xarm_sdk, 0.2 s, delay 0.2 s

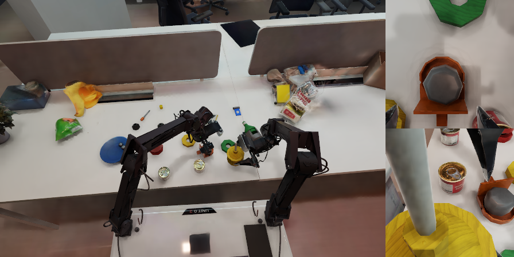R 249 -180 96, -13 87 -48, 99 14 0, 74. L 329 -54 85, 10 -29 -95, -94 -33 0, 65. Camera -153 14 913, 57 -2 -82, -6 -100 -2
right.set_servo_cartesian([248.5, -180.2, 96.5, -179.6, -61.3, 97.8])
right.set_gripper_position(714)
left.set_servo_cartesian([329.4, -54.1, 85.2, 179.9, -18.0, -70.7])
left.set_gripper_position(631)

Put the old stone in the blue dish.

right.set_servo_cartesian([248.5, -180.2, 96.5, -179.8, -61.3, 98.0])
right.set_gripper_position(313)
left.set_servo_cartesian([333.2, -68.0, 44.6, 180.0, -18.0, -70.8])
left.set_gripper_position(642)
